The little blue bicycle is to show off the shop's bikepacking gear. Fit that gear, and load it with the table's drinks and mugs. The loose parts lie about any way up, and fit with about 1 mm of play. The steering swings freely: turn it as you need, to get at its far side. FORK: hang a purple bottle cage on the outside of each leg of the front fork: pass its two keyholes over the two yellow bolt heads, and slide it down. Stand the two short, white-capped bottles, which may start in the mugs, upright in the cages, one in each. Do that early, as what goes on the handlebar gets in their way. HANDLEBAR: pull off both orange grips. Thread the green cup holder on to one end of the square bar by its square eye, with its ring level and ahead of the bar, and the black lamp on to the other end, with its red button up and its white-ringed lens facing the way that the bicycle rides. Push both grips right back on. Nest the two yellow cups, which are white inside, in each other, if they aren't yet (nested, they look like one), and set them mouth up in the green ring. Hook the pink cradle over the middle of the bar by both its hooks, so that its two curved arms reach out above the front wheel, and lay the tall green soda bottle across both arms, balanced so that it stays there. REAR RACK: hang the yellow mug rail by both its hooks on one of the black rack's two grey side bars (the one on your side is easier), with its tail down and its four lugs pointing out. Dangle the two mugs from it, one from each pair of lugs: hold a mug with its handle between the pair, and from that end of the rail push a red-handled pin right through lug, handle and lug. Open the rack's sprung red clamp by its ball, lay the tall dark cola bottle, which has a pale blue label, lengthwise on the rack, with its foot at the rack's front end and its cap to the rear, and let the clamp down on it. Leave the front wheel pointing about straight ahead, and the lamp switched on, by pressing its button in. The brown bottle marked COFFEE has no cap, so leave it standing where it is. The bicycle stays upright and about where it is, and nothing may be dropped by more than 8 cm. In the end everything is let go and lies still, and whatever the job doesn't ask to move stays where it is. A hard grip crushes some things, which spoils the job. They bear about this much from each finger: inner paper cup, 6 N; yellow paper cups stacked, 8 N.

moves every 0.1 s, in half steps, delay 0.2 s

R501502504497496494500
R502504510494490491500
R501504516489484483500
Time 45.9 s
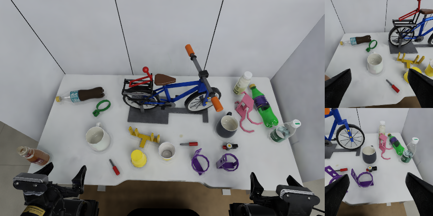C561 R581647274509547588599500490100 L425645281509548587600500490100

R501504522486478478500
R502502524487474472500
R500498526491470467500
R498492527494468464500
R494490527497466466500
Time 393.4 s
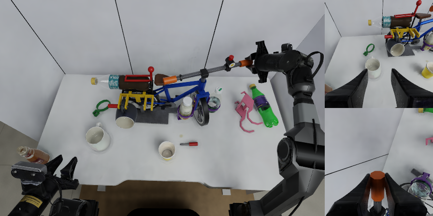C561 R585638379484570569518571432024 L427640286513548587599500485040

R483500497
R487500496
R487500496
R485500496
R485500496
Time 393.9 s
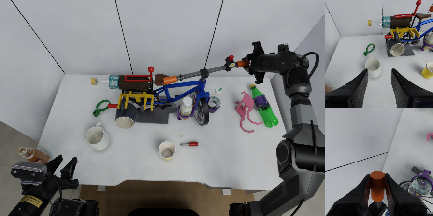C561 R582638378484570569518571432024 L427640286513548587599500485040

R485500496
R485500496
R487500496
R485500496
R485500496
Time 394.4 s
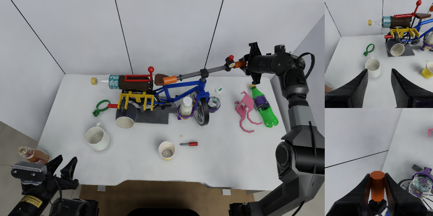C561 R579638377484570569518571432024 L427640286513548587599500485040

R487500496
R483500497
R477502494
R475502494
R481502495
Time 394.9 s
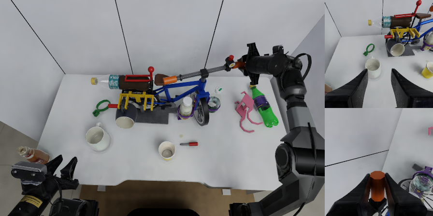C561 R577638376485570570518571432024 L427640286513548587599500485040

R490500498
R491502497
R491500497
R491500497
R491500497
R491500497
R492502499
R494502499
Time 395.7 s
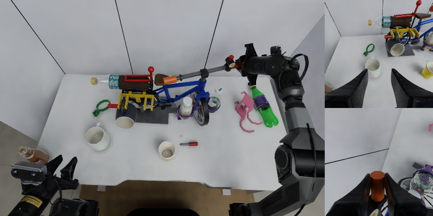C561 R576638376485570570518571432024 L427640286513548587599500485040

R494500499
R494502499
R494502499
R494500499
R496500499
R496502499
R496502499498498502515
R496500499498498502515
R498500498500498500510
R517498503
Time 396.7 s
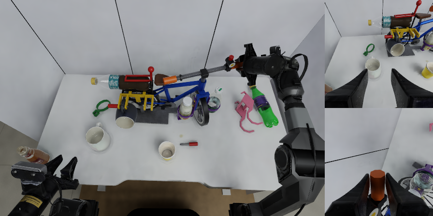C561 R573638375483571569519571432037 L427640286513548587599500485040

R521496505
R519496505
R525482490504506497500
R530468475503506495500
R526456459502504498500
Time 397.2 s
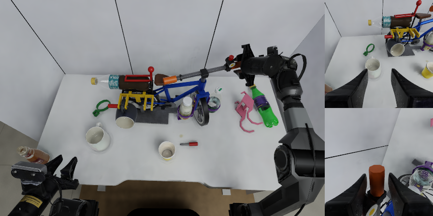C561 R573638375483571569519571432037 L427640286513548587599500485040

R522454448
R512476462
R505494479
R503508491
R501510496
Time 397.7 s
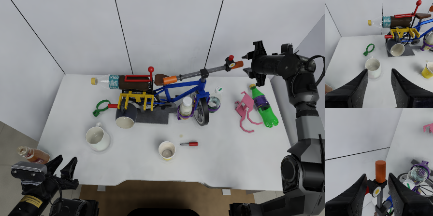C561 R577628369485569571518573434037 L427640286513548587599500485040

R501510496
R501510496
R502508498
R502506498
R502504500
hold
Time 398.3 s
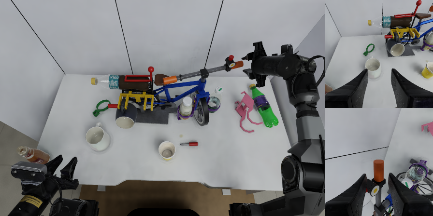C561 R577629368485570570518572433037 L427640286513548587599500485040

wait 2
R504492499503498493500
R506484499506496487500
R506472499510492476500
R502458498513490468500
R492452501516486461463
R485446504517484457463
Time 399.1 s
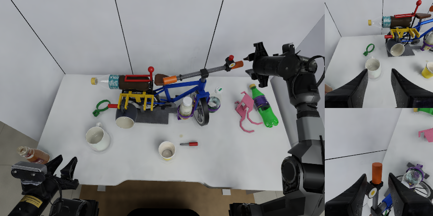C561 R579628367491570571527570434037 L427640286513548587599500485040

R479448505517482455478
R475452506517480455500
R474456504517480455500
R477460506515482455500
R479462505515484453500
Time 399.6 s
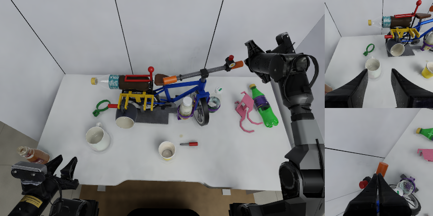C561 R576622367501567574553563443000 L427640286513548587599500485040

R481468507513484453500
R483468509513484453500
R485472510513486451500
R484472513511484452500
R480472517511484454500
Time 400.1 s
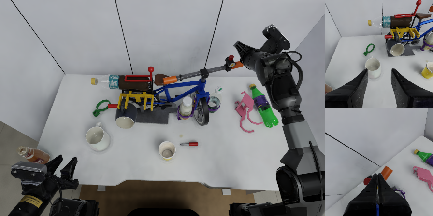C561 R573617369515559579578542454000 L427640286513548587599500485040

R477474520511482454500
R471478525511482454500
R468484525509480456500
R466492526506480461500
R467502521505484467500
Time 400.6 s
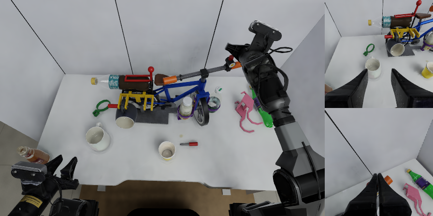C561 R570612371523547585592518465000 L427640286513548587599500485040

R469508519504486473500
R474518516503488483500
R480522513503492491500
R483518511501494496500
R485516506
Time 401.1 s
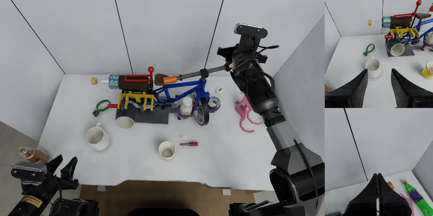C561 R566613373524542588596502473000 L427640286513548587599500485040

R485516506
R485514506
R487512506
R486514504
R486512504
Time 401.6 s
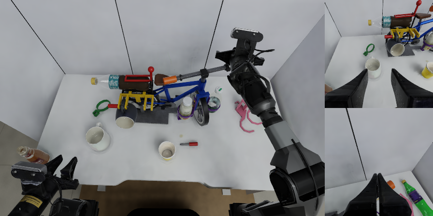C561 R566616374524542588596500473000 L427640286513548587599500485040

R486506504
R488498504
R488496502
R488496502
R488498502
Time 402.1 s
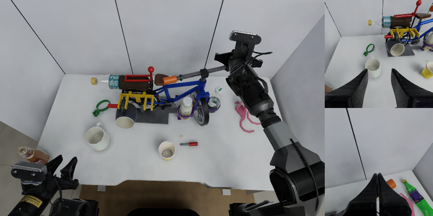C561 R566618374524542587596500473000 L427640286513548587599500485040

R490496502
R492498501
R496498501
hold
hold
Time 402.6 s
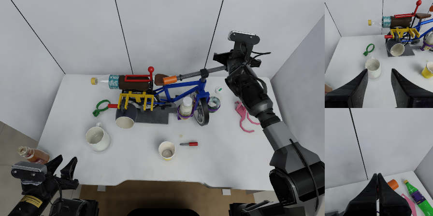C561 R564618374523541588597501475000 L427640286513548587599500485040

hold
R500504500
R498510500
R498516500
R498516500
R500516500
R500516500
R500516500
